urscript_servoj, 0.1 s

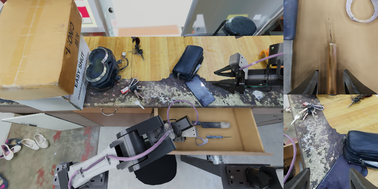R joints 2 93 62 -30 -49 -52, 359 -201 352, 30 77 -57, 93 -38 -2, 47. L joints -65 151 80 11 13 20, 178 -135 33, 0 -54 -84, -100 -1 1, 30. Camera 110 90 797, 37 1 -93, 1 -100 -1
servoj([0.0332, 1.6184, 1.0809, -0.5207, -0.8564, -0.9026]) # right
rq_move(122) # right
servoj([-1.1371, 2.6363, 1.3896, 0.1984, 0.2339, 0.3518]) # left
rq_move(170) # left

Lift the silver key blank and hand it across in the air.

rq_move(118) # right
servoj([-1.1278, 2.4775, 1.3630, 0.0509, 0.2463, 0.3647]) # left
rq_move(171) # left
